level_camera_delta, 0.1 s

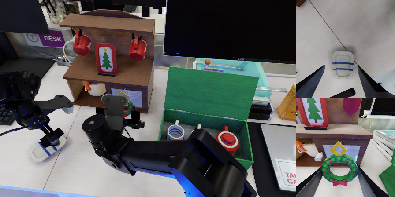R -86 520 453, 14 19 97, 99 -1 -14, 71. L -317 554 363, 6 99 9, 74 2 -67, 85. Camera 607, 0 72 69, 100 0 0

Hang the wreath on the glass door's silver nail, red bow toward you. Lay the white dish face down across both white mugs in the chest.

R501496500501501501490 L496504495495501502501
